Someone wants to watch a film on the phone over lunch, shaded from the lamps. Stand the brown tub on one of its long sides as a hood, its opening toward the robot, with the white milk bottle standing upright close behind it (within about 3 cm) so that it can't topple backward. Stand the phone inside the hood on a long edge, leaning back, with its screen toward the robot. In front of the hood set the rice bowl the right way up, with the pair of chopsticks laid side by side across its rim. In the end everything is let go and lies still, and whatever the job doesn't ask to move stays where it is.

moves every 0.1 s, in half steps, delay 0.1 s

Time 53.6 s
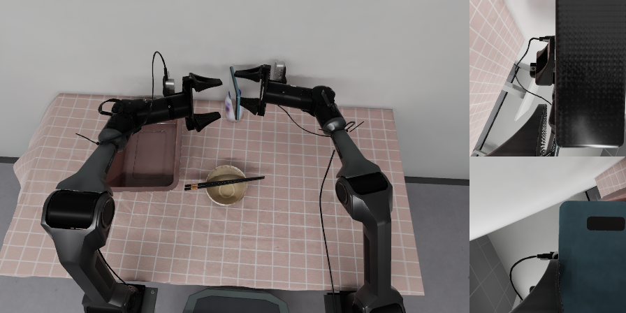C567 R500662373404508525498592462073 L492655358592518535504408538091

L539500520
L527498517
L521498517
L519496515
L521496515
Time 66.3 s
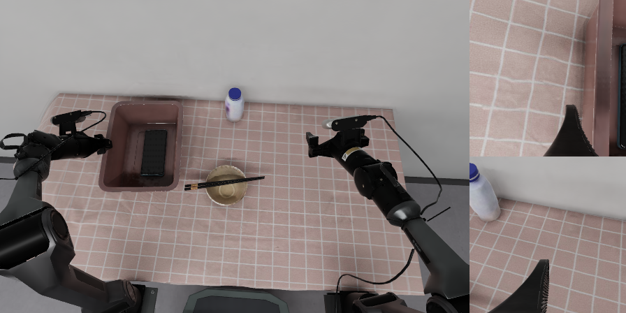C567 R561670343485562577598500520089 L403695343520587546597475505048

L499478512506500502500
L498482510
L500484508
L500490504
L502492502
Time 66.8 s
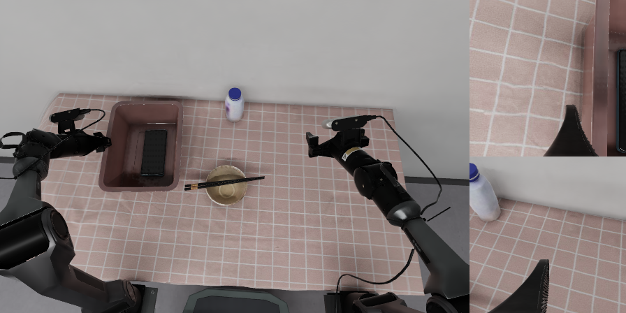C567 R561670343485562577598500520089 L403693345519586547597476504048

L502494500
hold
hold
hold
hold
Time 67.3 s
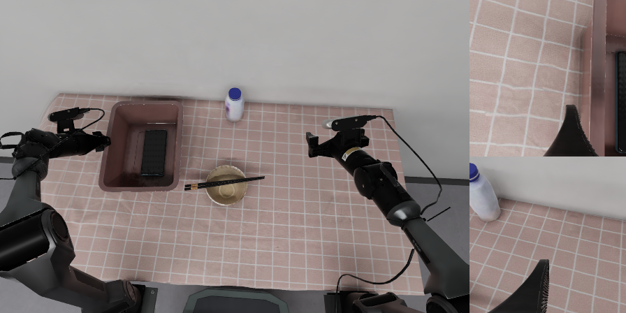C567 R561670343485562577598500520089 L403692345519586548597476504048

L506514506496504494500
L511528512492508490500
L519548517487512485500
L523564521483514483500
L527566521487512487491
L527564523494508492491
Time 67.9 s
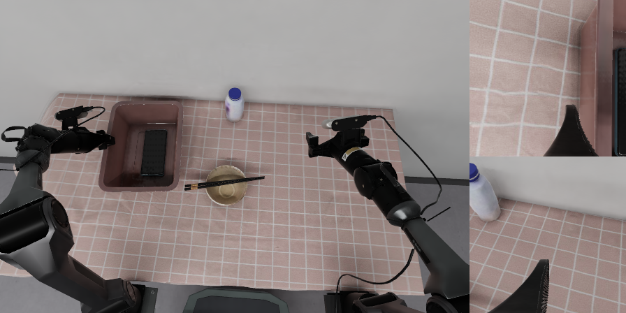C567 R561670343485562577598500520089 L405699348528587541595468501044

L525552519498506496491
L519544519
L509530516
L504522510
L502514508500500502464
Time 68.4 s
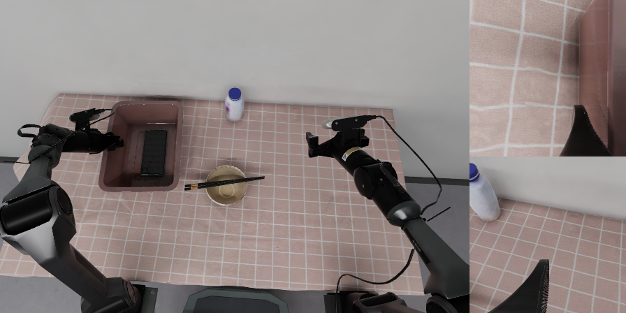C567 R561670343485562577598500520089 L409706350532587538594465499036

L500512506500500502464
L500512506500500502478
L500510504500502502491
L500510504500500502491
L500510504500500502491
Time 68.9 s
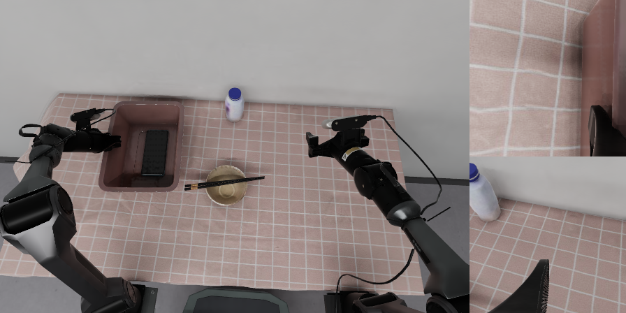C567 R561670343485562577598500520089 L409706351532587539594466499009

L506492504500500510491
L514474503501500516491
L518460501499500522491
L520446497499498526491
L514458493499498518491
L506472494500498510491
